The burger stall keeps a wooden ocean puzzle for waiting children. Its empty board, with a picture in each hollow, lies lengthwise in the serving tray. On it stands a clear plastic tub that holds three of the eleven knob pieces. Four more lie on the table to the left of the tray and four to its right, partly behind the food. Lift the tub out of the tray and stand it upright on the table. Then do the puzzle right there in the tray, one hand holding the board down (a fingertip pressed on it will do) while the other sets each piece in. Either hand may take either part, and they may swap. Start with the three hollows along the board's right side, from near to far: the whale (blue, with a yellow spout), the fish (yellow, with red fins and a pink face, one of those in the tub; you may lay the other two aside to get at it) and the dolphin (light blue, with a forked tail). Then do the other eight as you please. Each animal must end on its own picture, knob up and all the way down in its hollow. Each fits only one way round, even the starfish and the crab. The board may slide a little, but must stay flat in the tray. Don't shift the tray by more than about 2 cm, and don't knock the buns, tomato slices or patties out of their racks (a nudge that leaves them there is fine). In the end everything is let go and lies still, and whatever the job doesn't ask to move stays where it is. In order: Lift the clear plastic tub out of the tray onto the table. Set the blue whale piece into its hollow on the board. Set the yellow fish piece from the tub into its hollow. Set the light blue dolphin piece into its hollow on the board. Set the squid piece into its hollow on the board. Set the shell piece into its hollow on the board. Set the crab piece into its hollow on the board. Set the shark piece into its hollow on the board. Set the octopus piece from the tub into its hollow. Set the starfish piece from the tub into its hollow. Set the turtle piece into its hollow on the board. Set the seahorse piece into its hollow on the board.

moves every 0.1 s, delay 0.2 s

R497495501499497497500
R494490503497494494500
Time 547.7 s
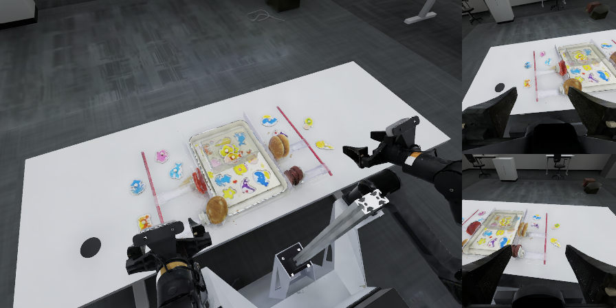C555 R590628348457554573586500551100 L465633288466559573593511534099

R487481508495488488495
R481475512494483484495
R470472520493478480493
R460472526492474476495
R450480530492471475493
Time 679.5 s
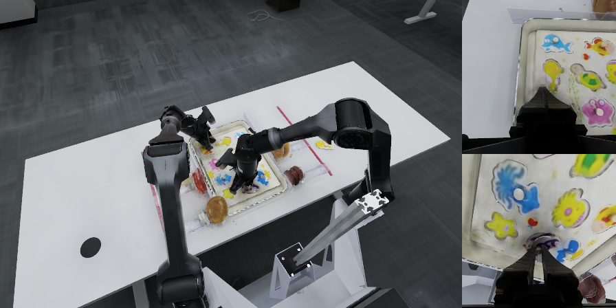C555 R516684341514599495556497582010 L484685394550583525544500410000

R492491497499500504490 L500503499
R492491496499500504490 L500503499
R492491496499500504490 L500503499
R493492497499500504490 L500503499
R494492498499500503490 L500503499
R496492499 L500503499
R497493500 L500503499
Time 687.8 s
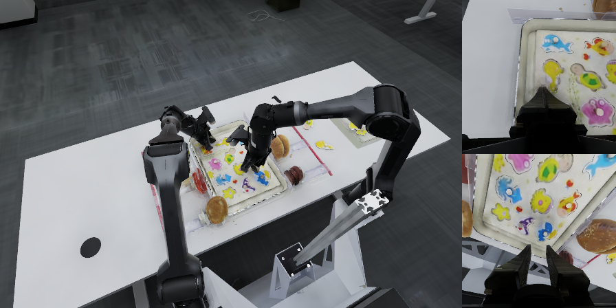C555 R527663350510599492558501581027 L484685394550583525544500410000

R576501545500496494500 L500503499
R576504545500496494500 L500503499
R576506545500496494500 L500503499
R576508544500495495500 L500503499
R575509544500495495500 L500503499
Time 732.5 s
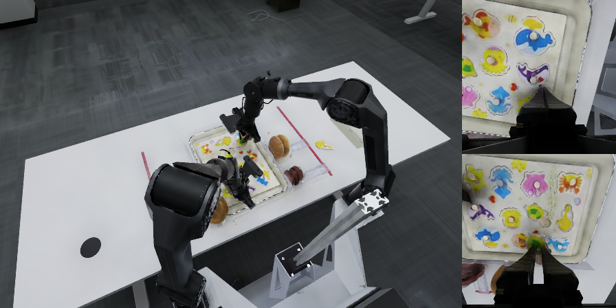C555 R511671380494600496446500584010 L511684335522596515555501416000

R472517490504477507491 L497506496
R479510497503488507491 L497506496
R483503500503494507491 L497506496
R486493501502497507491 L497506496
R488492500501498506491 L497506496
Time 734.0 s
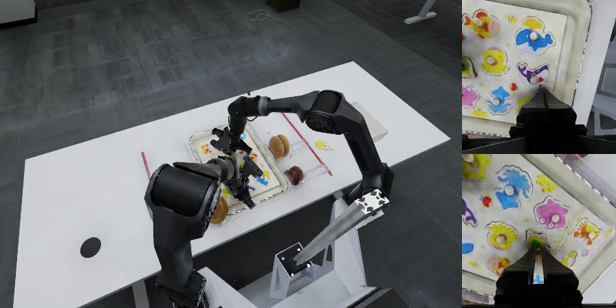C555 R501684374490599496417494556010 L511684335522596515555501416000

R499495501 L497506496
R499496501 L497506496
R500497500 L497506496
R500497500 L497506496
L497506496
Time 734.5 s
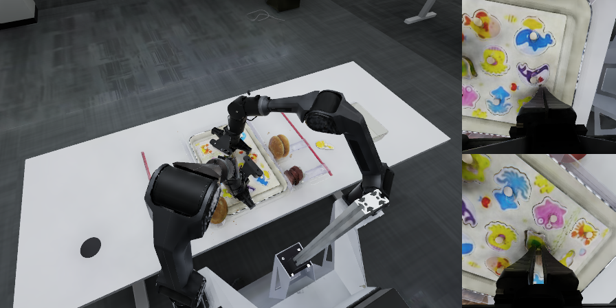C555 R500683374489599496417493556010 L511684335522596515555501416000

L497506496
L497506496
L497506496
L497506496
L497506496
L497506496
L497506496
R501501500501497500491 L497506496
R502501500502494500491 L497506496
R502503500502495500491 L497506496
R502506500502496500491 L497506496
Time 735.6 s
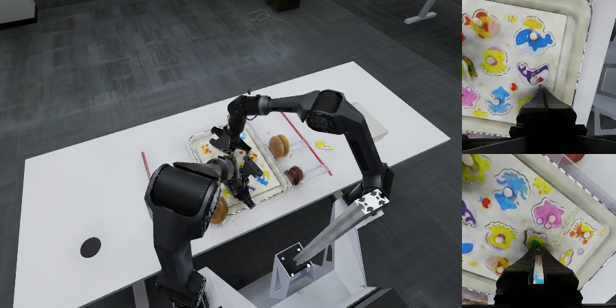C555 R500682374489599496417493555010 L511684335522596515555501416000

R503508500 L497506496
R502508501 L497506496
R501506501 L497506496
R501505501 L497506496
R502505501 L497506496
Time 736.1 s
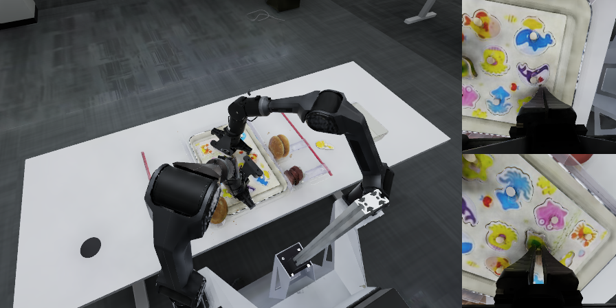C555 R500683374488599497416492553010 L511684335522596515555501416000

R502505501 L497506496
R502505501 L497506496
R501504500 L497506496
R501504500 L497506496
R501503500 L497506496
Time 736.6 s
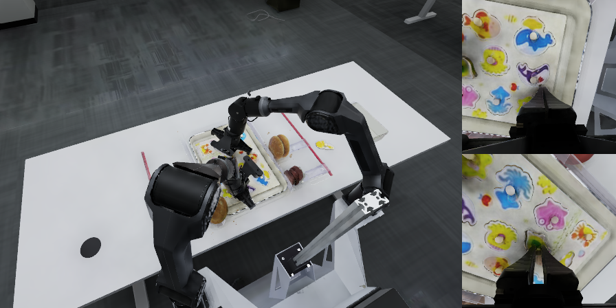C555 R500683374488599498415491552010 L511684335522596515555501416000

R501503500 L497506496
R501502500 L497506496
R500502500 L497506496
L497506496
L497506496
L497506496
L497506496
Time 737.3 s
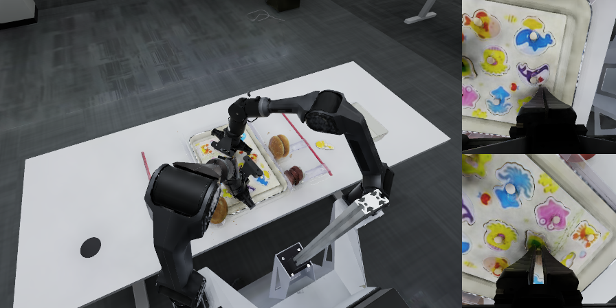C555 R500684374489599498415492552010 L511684335522596515555501416000

R501500500 L497506496
R502500501 L497506496
R503500501 L497506496
R503500500 L497506496
R504500499 L497506496
R505500499 L497506496
R505500499 L497506496
R505500499 L497506496
R505500499 L497506496
R505500500 L497506496
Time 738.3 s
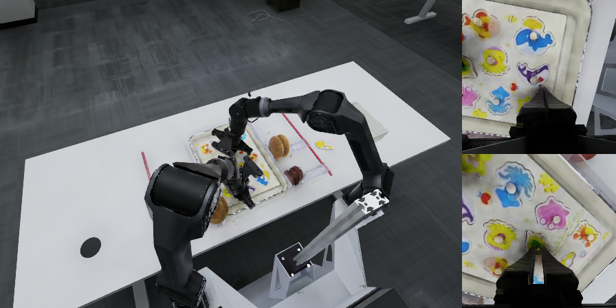C555 R501684374488599498415491551010 L511684335522596515555501416000

R504500500 L497506496
R504500500 L497506496
R503500500499500499514 L497506496
R502499501499501499508 L497506496
R502499501499501499505 L497506496
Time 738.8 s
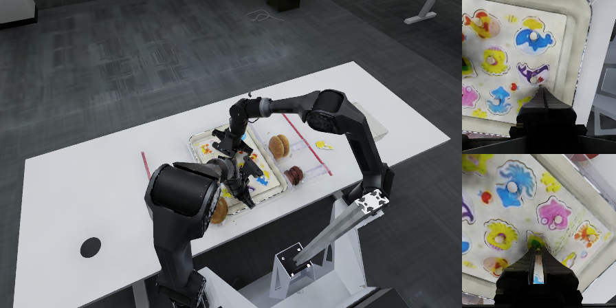C555 R501685374488599498414491551011 L511684335522596515555501416000

L497506496
L497506496
L497506496
R499498500 L497506496
R499497500 L497506496
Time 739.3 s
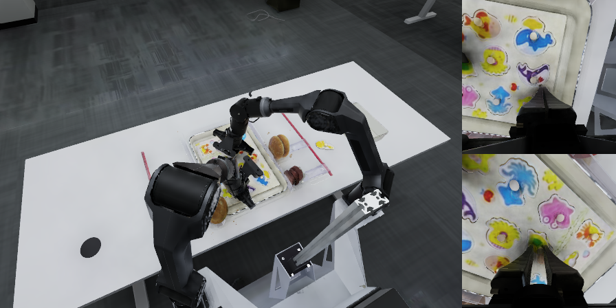C555 R502685374489599497414492551018 L511684335522596515555501416000

R499497500 L497506496
R498494500 L497506496
R498490500 L497506496
R499485500501500501510 L497506496
R498480501501500501510 L497506496
R498479501501500501506 L497506496
R498480501 L497506496
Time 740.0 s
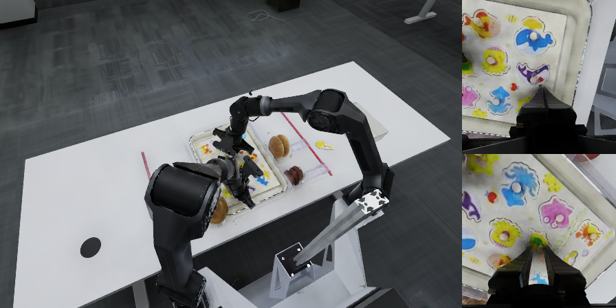C555 R502682374490599497414493551027 L511684335522596515555501416000

R498486501 L497506496
R498491501 L497506496
R498494501 L497506496
R498495501 L497506496
R498495501 L497506496
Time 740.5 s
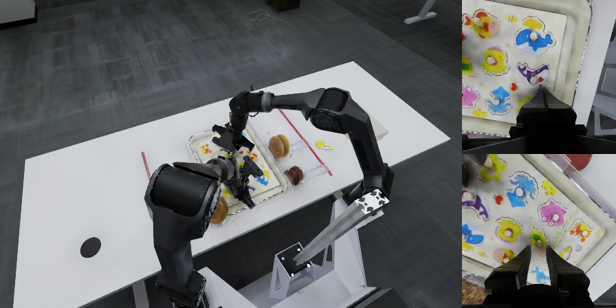C555 R502678374490599497414493551027 L511684335522596515555501416000

R498495501 L497506496
R498497500 L497506496
L497506496
L497506496
L497506496
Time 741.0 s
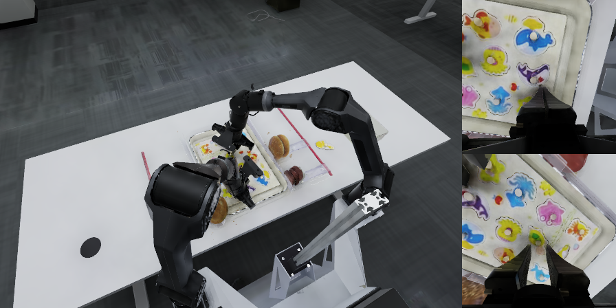C555 R501677374489599497414492551027 L511684335522596515555501416000

L497506496
L497506496
L497506496
R501492500500501500500 L497506496
R502483500500502500500 L497506496
R510470501498510500500 L497506496
R518462502497518500500 L497506496
R533463505494533500500 L497506496
R545470508491545499500 L497506496
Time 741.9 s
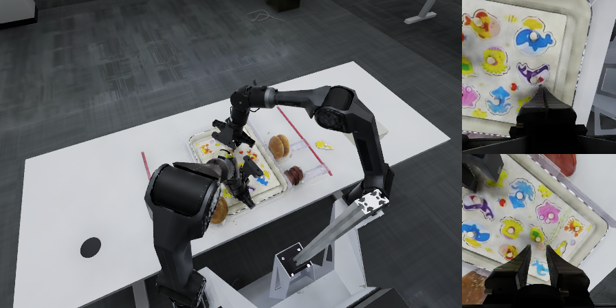C555 R503668374488599498419491558027 L511684335522596515555501416000

R553482509489553498500 L497506496
R553489508489556499500 L497506496
R552496507489557499500 L497506496
R550499508490557500500 L497506496
R549502509490557500500 L497506496
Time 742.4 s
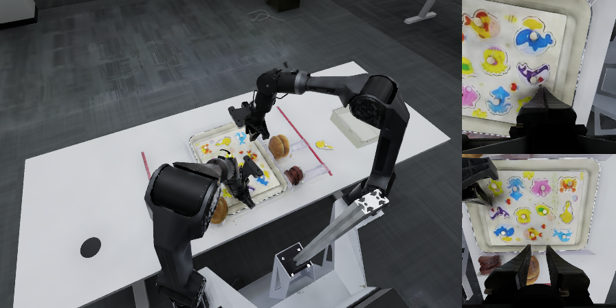C555 R521659377490599496466500594027 L511684335522596515555501416000

R549504509490557500500 L497506496
R549507509490557500500 L497506496
R549509509490557499500 L497506496
R549510509490557499500 L497506496
R549512509490557499500 L497506496
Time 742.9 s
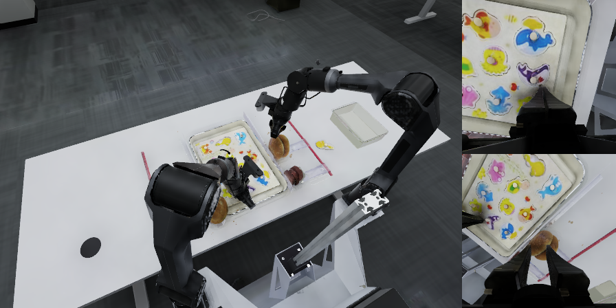C555 R542659380488599493543512590027 L511684335522596515555501416000

R550513509490557498500 L497506496
R550515508490557497500 L497506496
R550516508490557497500 L497506496
R551517508490556496500 L497506496
R552519509490556496500 L497506496
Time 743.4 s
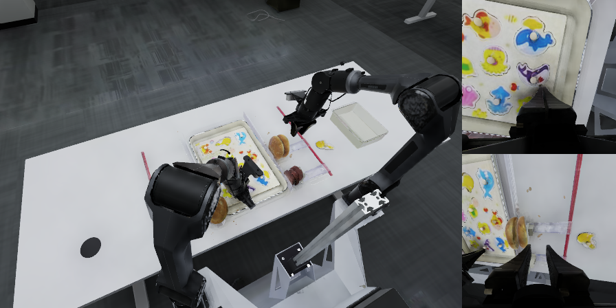C555 R562662384486598489594517530027 L511684335522596515555501416000

R553521509490556495500 L497506496
R551523508490552495500 L497506496
R548525507490549494500 L497506496
R541526504491541495500 L497506496
R535525503492535495500 L497506496
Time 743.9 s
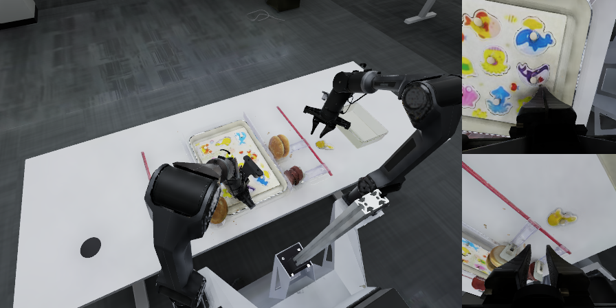C555 R583668389483598488588509453027 L511684335522596515555501416000

R525523501494525497500 L497506496
R517521500495517498500 L497506496
R510516498497509499500 L497506496
R506511497497504499500 L497506496
R503508497 L497506496
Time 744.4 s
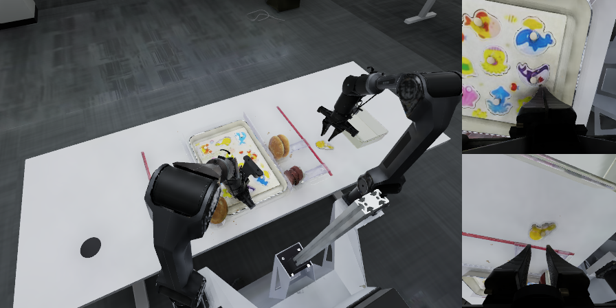C555 R594675391483598488563501422027 L511684335522596515555501416000

R503508497 L497506496
R503507497 L497506496
R503507498 L497506496
R502505498 L497506496
R502504498 L497506496
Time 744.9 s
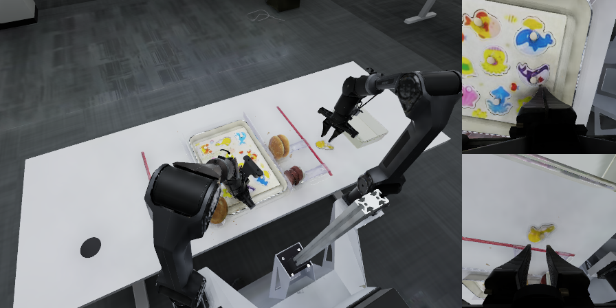C555 R594676391483598487561500421027 L511684335522596515555501416000

R501502499 L497506496
L497506496
L497506496
L497506496
L497506496
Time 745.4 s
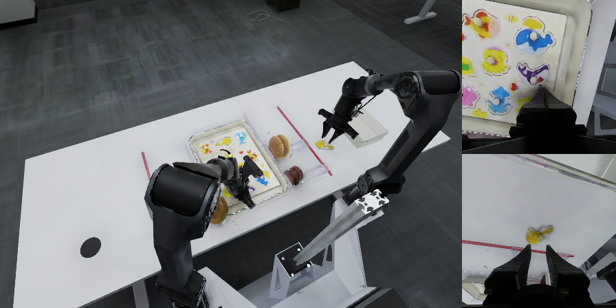C555 R595677390483598486561499421027 L511684335522596515555501416000

R501508498501500500500 L497506496
R501516496503500500500 L497506496
R501523497 L497506496
R500525499 L497506496
R499519501 L497506496
R499514501 L497506496
R498507501 L497506496
